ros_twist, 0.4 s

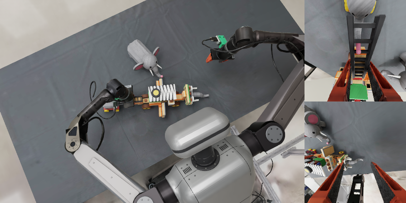R 364 -317 249, 12 21 -97, -40 -88 -24, 62. L 423 98 106, -11 -21 -97, 92 -40 -2, 31. Camera 151 139 1281, 18 -10 -98, -49 -87 0

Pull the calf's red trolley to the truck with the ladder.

right_twist: {linear: {x: -0.003, y: 0.003, z: -0.002}, angular: {x: -0.01, y: 0.00, z: 0.01}}
right_gripper: {position: 0.062}
left_twist: {linear: {x: -0.022, y: -0.056, z: 0.000}, angular: {x: 0.00, y: 0.00, z: 0.00}}
left_gripper: {position: 0.026}
